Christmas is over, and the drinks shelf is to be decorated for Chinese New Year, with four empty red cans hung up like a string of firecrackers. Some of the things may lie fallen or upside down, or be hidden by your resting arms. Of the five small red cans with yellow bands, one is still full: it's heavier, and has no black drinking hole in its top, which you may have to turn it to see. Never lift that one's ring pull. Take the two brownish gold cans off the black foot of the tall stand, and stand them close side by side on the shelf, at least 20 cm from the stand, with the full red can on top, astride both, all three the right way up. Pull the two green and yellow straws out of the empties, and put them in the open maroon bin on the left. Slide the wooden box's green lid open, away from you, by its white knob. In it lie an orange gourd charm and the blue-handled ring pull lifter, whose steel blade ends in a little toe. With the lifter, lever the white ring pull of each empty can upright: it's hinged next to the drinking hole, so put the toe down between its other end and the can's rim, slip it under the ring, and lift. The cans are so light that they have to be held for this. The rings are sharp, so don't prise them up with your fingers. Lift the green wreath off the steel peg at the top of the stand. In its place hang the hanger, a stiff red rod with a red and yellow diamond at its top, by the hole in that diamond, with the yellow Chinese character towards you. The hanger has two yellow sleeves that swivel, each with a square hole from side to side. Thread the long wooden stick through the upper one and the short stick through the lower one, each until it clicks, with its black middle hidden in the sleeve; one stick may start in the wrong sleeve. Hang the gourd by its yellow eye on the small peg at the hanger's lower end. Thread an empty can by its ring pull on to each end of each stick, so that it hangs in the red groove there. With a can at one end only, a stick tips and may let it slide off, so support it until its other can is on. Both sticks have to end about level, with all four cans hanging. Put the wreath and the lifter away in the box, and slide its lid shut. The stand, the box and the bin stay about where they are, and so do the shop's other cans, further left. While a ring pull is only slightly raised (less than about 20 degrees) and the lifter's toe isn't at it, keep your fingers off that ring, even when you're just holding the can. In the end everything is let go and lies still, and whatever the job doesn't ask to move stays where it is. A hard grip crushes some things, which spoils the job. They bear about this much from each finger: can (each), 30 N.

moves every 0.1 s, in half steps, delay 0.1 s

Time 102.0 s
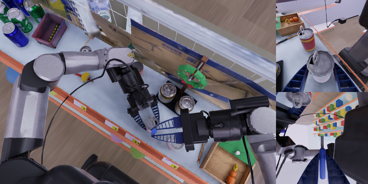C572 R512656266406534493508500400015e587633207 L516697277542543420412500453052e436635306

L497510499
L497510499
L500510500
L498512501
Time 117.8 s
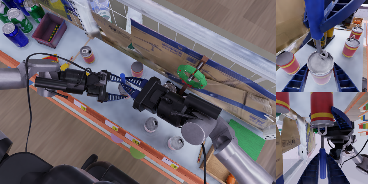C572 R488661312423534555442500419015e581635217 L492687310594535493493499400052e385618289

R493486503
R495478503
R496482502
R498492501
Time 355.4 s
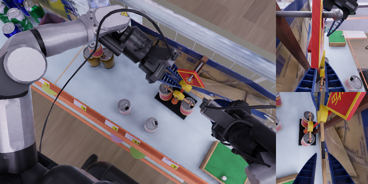C572 R562656288486578561554454571028e591612184 L538654305576544452447500415017e437600299

R511498495
R511500495503500501500
R507498497504498500500
R507498497
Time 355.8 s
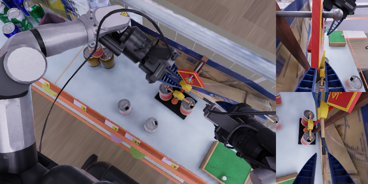C572 R563656287485577563553453571028e591612181 L538654305576544452447500415017e437600299

R509500496504498503500
R507498497
R512498497504500500500
R511496499
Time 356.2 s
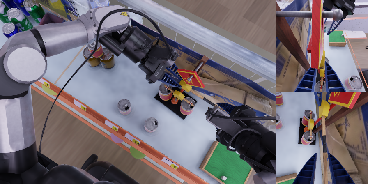C572 R564656286483575564552452570028e591612178 L538654305576544452447500415017e437600299

R509498496503500501500
R507496497504500503500
R510498497505500502500
R507498497
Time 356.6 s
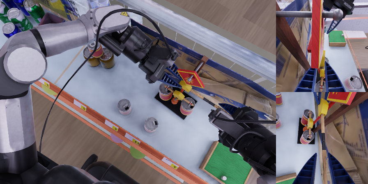C572 R566657285482574565552451570028e591612176 L538654305576544452447500415017e437600299

R507500497503498501500
R504496498
R506496499
R504494503
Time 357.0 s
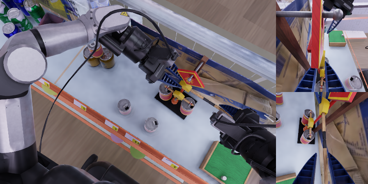C572 R566657284481573566552451570028e591612174 L538654305576544452447500415017e437600299

R504496503
R504496503
R504496503
R503496501
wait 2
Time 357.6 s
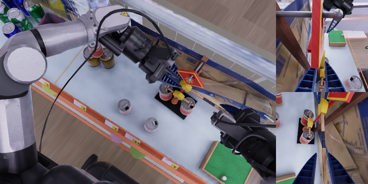C572 R567656285482573566552450569028e591612174 L538654305576544452447500415017e437600299

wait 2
R501498502
hold
R501498502499498498500
R499496503499496498500
R499496503499498498473
R499496503500498500473
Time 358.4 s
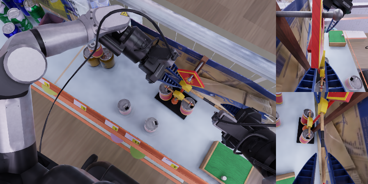C572 R567656285481573565551450570015e591612175 L538654305576544452447500415017e437600299

R499498503500500500485
R498500501500500500493
R498498501502500499493
R500498500502500499493
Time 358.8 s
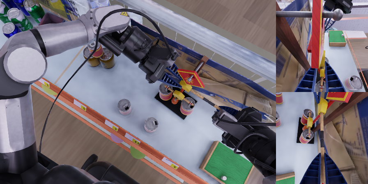C572 R567656285481573566550450570008e591612175 L538654305576544452447500415017e437600299

R495500504
R490500507
R486500509
R486500509
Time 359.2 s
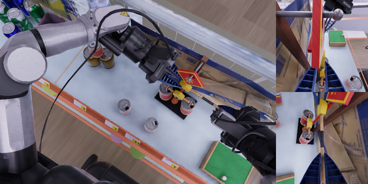C572 R566656286482573566551450570008e591612176 L538654305576544452447500415016e437600299

R480500514
R475498517
R473498518
R473498518
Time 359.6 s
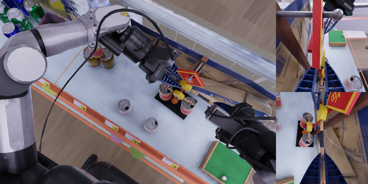C572 R562656289482573566551450570008e591613180 L538654305576544452447500415016e437600299

R473500518
R474500515
R477500513
R479498512
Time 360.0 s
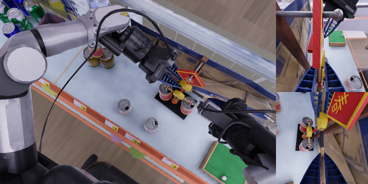C572 R557656292482573566551450570008e591614185 L538654305576544452447500415016e437600299

R481500511
R486500509
R488500508
R486500509
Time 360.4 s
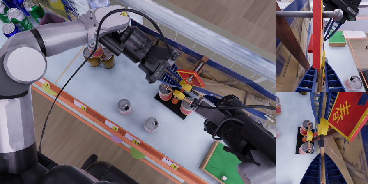C572 R555656294481573566551450570008e591614188 L538654305576544452447500415016e437600299

R486500509
R488500508
R490498507
R492498506
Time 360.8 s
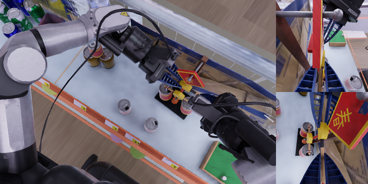C572 R552656295481573566551450570008e591614190 L538654305576544452447500415016e437600299

R492500506
R494500505
R494500505
R494500505
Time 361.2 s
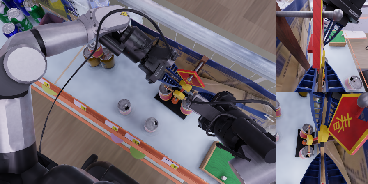C572 R551655296481573566551450570008e591614192 L538654305576544452447500415016e437600299

R494500505
R494500505
R495500504
R495500504
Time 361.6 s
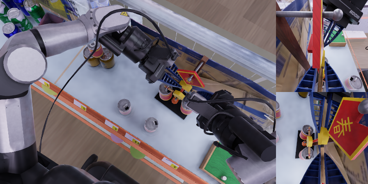C572 R550655297481573566550450570008e590615193 L538654305576544452447500415016e437600299

R494500505
R495500503
R495500503
R495500504
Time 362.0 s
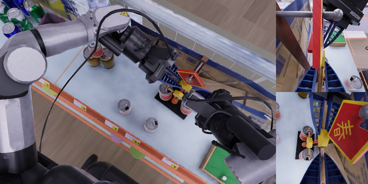C572 R549655298481573566551450570008e590615194 L538654305576544452447500415016e437600299

R495500504
hold
hold
hold
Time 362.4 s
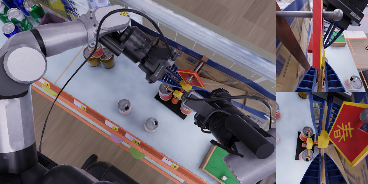C572 R549656298481573566551450570008e590615195 L538654305576544452447500415016e437600299

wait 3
R500500500500500500529 L500500500500500500524
R500500500500500500528 L500500500500500500524
R500500500500500500521 L500500500500500500516
hold
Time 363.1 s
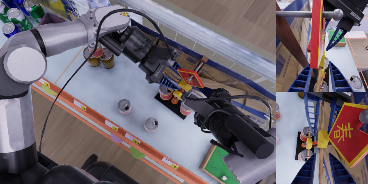C572 R548655298481573566550450570034e590615195 L538654305576544452447500415039e437600299

hold
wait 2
R501492493 L493492503
R505486487 L485484510
R506480484 L480478514
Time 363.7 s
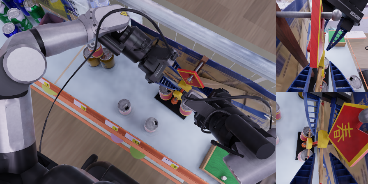C572 R549654297481573566551450570035e590614194 L537653305576544452446500416039e437600299

R505480482 L481478516
R505480482 L481476516
R505480482 L481476516
R503486488 L488484512
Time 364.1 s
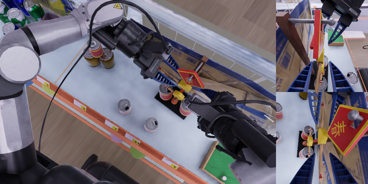C572 R550651294481573566551450570035e590612191 L533649308576544452446500416039e435599299

R501492493 L495492507
L497498504
hold
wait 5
L467498496496504495500e476502501
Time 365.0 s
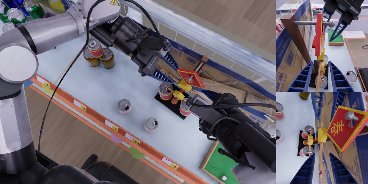C572 R550650293481573566551450570035e590612190 L533648309576544452447500415039e431598299

L409494486489510483500e430506503
L396492484487508477500e418508500
L443500492490502489500e453504499
L488500494
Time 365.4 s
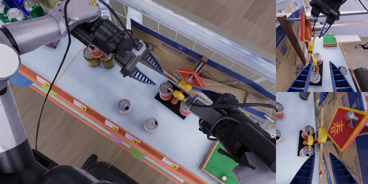C572 R550650293481573566551450570035e590612190 L517647306577533446442501418039e423599299

hold
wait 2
L490514503e492506502
L461552512500496500500e476518505
L422600522501490502500e454532507
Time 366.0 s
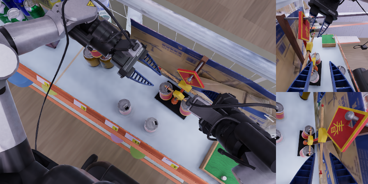C572 R550650293481573566551450570035e590612190 L515650307578533446443502418039e419602299

L388636521500486504500e438542506
L368650507499486507500e431548500
L361646488497488508500e429548495
L368626471496488506500e435540489
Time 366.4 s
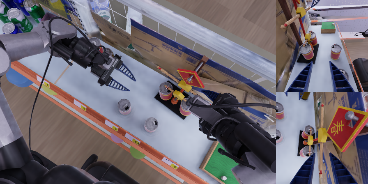C572 R550650293481573566551450570035e590612190 L490678309581536453450502414039e408609299

L390596467498490505500e446528486
L432558475497494504500e466518490
L472524489e487508495
L494506496
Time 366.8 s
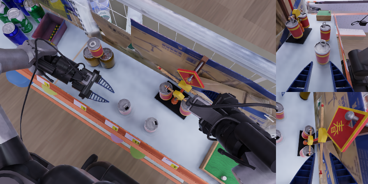C572 R550650293481573566551450570035e590612190 L475691304582537457453500411039e400613298

hold
hold
hold
L500500500500500500540
L500500500500500500540
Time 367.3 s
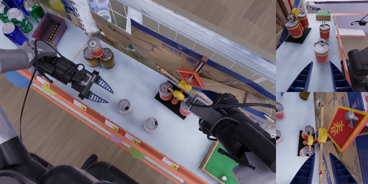C572 R550650293481573566551450570035e590612190 L475691304582537457453500412052e400614298

L500500500500500500532
L500500500500500500513
hold
hold
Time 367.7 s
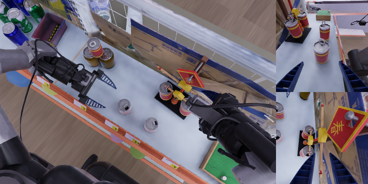C572 R550650293481573566551450570035e590612190 L475691304582537457453500412084e400614298

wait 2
L509504496
L520508490
L526512485
L526512485
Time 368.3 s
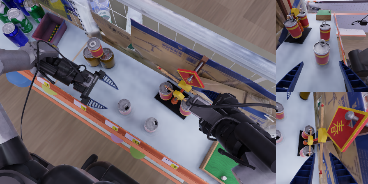C572 R550650293481573566551450570035e590612190 L478693303582537457454500411084e401614298

L525512483
L525510483
L517506489
L515506490
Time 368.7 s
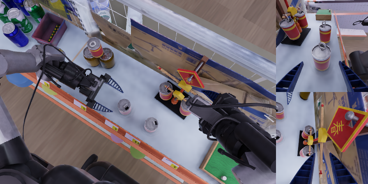C572 R550650293481573566551450570035e590612190 L482695300582537457453500412084e403615300

L520510490
L523510487
L519508489
L517506489
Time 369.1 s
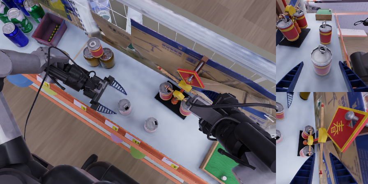C572 R550650293481573566551450570035e590612190 L486697298582537457454500411084e405616300

L515506490
L514506491
L512506492
L512506492
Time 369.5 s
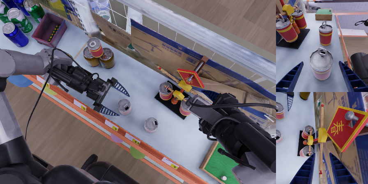C572 R550650293481573566551450570035e590612190 L489698297582537457454500411084e406616301

L512504492
L508504494
L505502496500500500493
L502502499500500500493
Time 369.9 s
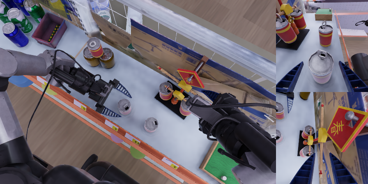C572 R550650293481573566551450570035e590612190 L490699296582537457454500411082e407617301

L502500499500500500486
L502500499500500500486
L502500499500500500486
L502498499500500500486
